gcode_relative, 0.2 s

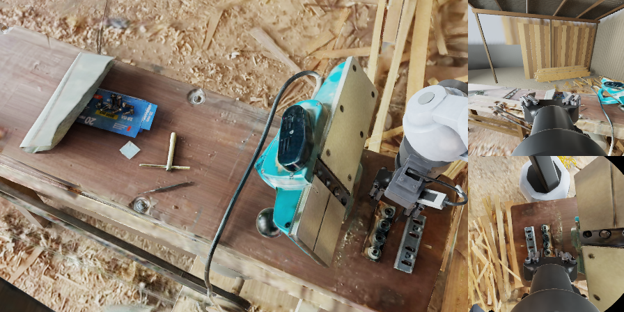R 438 -328 13, -6 4 -100, 59 81 0, 42. L 420 330 258, 93 -26 -25, -26 -96 0, 90. Camera 121 -26 941, 44 -4 -90, -10 -100 0

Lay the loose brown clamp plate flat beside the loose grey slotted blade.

T1 G91 G1 X0.3 Y-0.5 Z11.1 A0.1 B0.4 C0.2 S46.8
